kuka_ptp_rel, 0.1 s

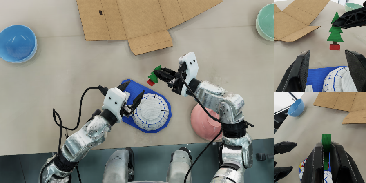R joints -40 -37 2 0 78 62 7, 354 -59 124, 54 77 -35, 52 -63 -57, 9. L joints -25 37 -19 -35 -57 44 15, 309 9 122, 73 -64 -24, -63 -76 13, 48. Camera 140 12 826, 22 -1 -98, -5 -100 0

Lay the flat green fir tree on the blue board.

R: PTP_REL {A1 -0.67, A2 0.32, A3 0.48, A4 0.59, A5 -0.07, A6 0.15, A7 0.17}
R: GRIP(0.0)
L: PTP_REL {A1 0.01, A2 -0.04, A3 -0.01, A4 -0.05, A5 -0.01, A6 0.04, A7 0.06}
L: GRIP(49.4)
